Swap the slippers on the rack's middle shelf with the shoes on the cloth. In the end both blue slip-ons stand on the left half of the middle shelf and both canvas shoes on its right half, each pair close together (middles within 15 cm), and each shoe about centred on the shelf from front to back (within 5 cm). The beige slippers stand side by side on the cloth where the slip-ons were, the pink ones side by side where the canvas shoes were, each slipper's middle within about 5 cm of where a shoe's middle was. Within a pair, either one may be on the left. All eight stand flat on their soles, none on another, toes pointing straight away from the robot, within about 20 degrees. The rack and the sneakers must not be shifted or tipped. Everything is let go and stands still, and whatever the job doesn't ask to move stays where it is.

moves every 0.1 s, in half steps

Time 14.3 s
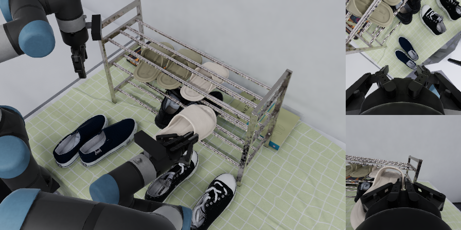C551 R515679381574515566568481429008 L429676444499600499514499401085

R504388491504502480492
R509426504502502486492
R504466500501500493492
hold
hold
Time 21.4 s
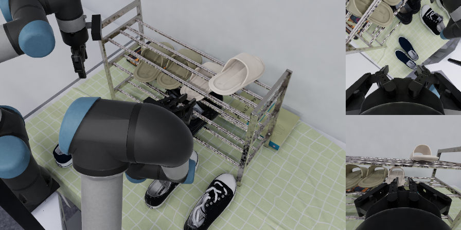C551 R515698431565510576576492436030 L429676444499600499514499401085

R522508525500502500500
R522508525
R523506524
R523506524
R522508527
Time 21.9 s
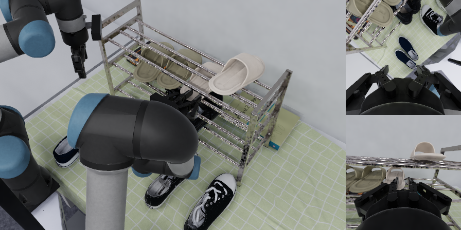C551 R520699437565510575576492435030 L429676444499600499514499401085

R522508527
R522508527
R523506524500502500500
R523508524
R523508524
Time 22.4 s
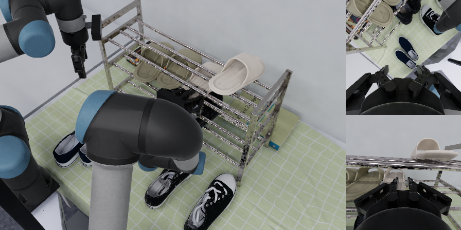C551 R525700442566509575575493434030 L429676444499600499514499401085

R522508525
R522506525
R523506524
R524506526
R524506526
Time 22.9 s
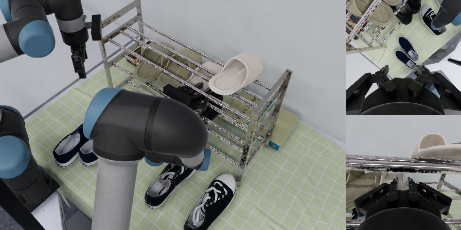C551 R529701448566509575575493434030 L429676444499600499514499401085

R522506527
R523506524
R519504520
R516504514
R511504512
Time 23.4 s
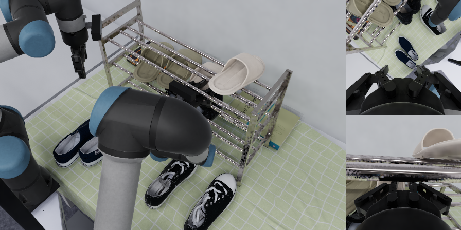C551 R533702452566509575575493434030 L429676444499600499514499401085

R512504514
R512504514
R509504509498502501470
R506504504498502501470
R503502501500502500472
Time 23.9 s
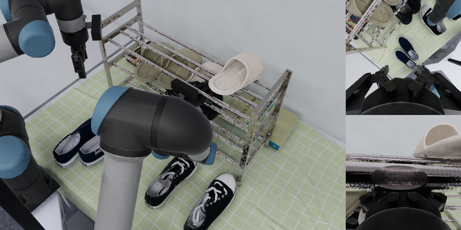C551 R535702454567510574575493434010 L429676444499600499514499401085

R501498502499500498488
R500500500499500498493
R500500500500500500493
R500500500500500500493
hold
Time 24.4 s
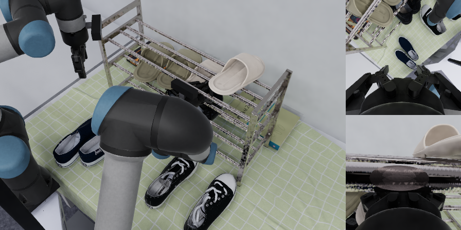C551 R535702454567510574575492434008 L429676444499600499514499401085

hold
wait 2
R498494496
R495488494
R490488485
R484492477
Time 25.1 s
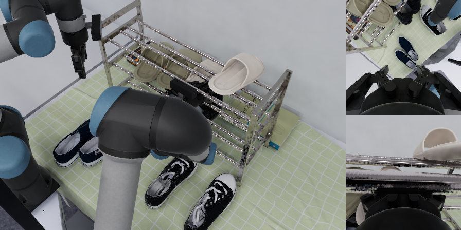C551 R534701453567510574575492434008 L429676444499600499514499401085

R481496471
R479496472
R479496472
R479494472
R479494472
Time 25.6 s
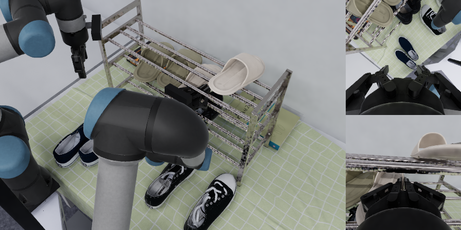C551 R530701447567510574575491434008 L429676444499600499514499401085

R479494472
R487494482
R486494480
R485494479
R479494472
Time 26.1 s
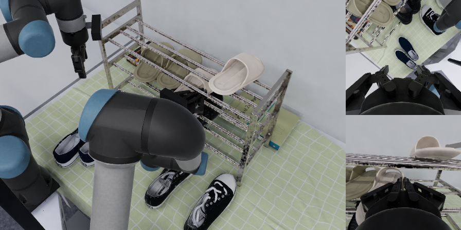C551 R526701442567510574575491434008 L429676444499600499514499401085

R479494472
R479494472
R479494472
R479494472
R479494472
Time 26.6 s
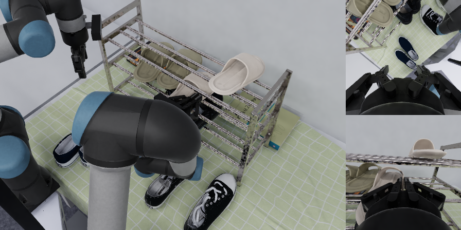C551 R522701436567510574575491434008 L429676444499600499514499401085

R486496480
R486496480
R483496479
R479494472
R479494472
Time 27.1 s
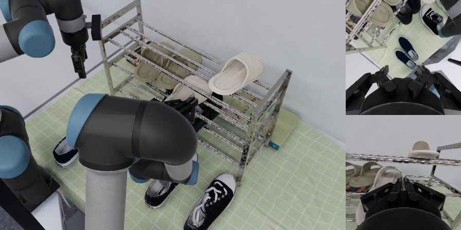C551 R518701431567510574575491434008 L429676444499600499514499401085

R479494472
R478496473
R478496473
R479496472
R487494482
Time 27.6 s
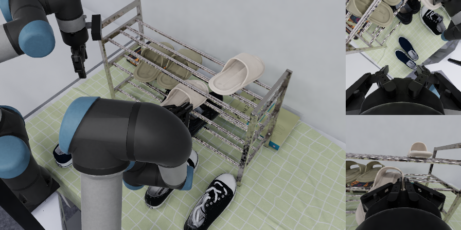C551 R514701425567510574575491434008 L429676444499600499514499401085

R487490482
R485488479501498502493
R479486472498498501493
R480488474
R480488474496498502493
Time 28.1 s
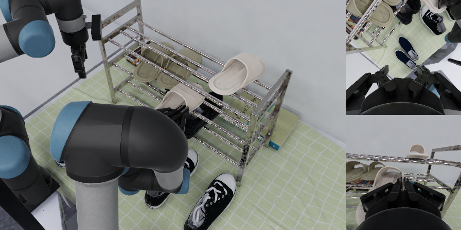C551 R510699420566512574575491435008 L429676444499600499514499401085

R482488473
R482486473496498502493
R484490481
R485488479
R485486479498498501493
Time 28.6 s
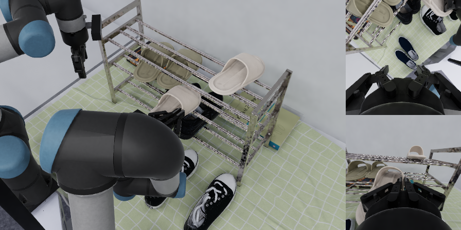C551 R507697415565514575576490436008 L429676444499600499514499401085

R482484473
R481484476496498502493
R480484474
R481484476496498502493
R480484474
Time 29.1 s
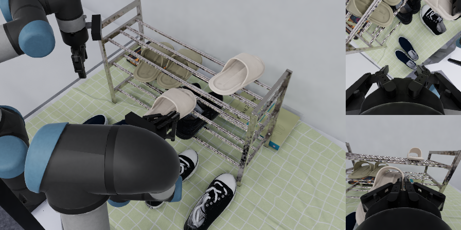C551 R502693410564517575577489437008 L429676444499600499514499401085

R486488480
R471464461497498499493
R458442443493496499493
R453408438493496495493
R466396455495498491493
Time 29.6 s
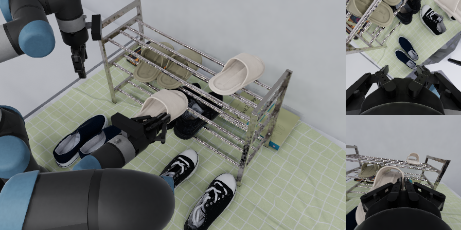C551 R495681400563519576578485439008 L429676444499600499514499401085

R486386485500500487493
R501382506502502486493
R506424513502502490493
R504466504
hold
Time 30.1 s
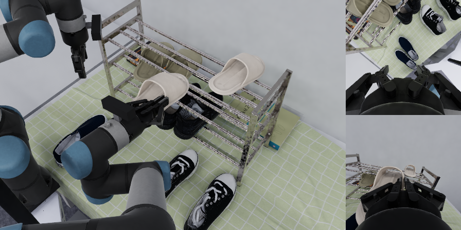C551 R495664400564514575576479439008 L429676444499600499514499401085

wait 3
R509498527
R537496596
R582498680502498499493
R637508736
R676524738
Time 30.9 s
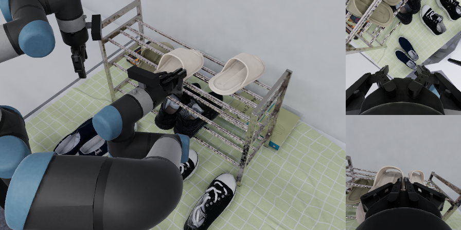C551 R512665433564513576577479439008 L429676444499600499514499401085

R682534697502500499493
R637532626
R567518553
R517506512
hold
